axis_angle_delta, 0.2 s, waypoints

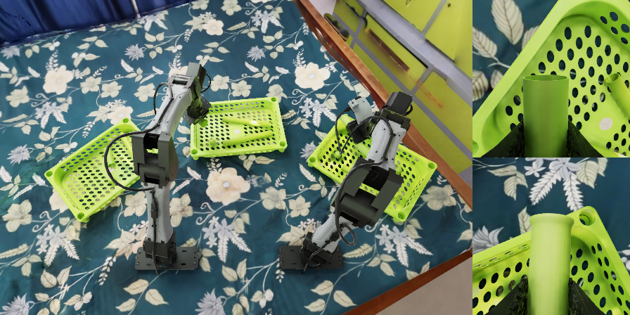R 393 -390 171, 59 14 -80, 41 -90 15, 27. L 471 141 128, 24 1 -97, 66 -73 16, 26. Camera -154 -15 966, 48 2 -88, 0 -100 -2

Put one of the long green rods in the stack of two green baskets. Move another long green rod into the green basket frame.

right position: -3.0 -4.0 -5.3; rotation: 0.63 0.40 -0.66 5.5; gripper: 0.0
left position: 3.0 -3.3 -3.7; rotation: 0.04 -0.34 0.94 10.4; gripper: 0.0
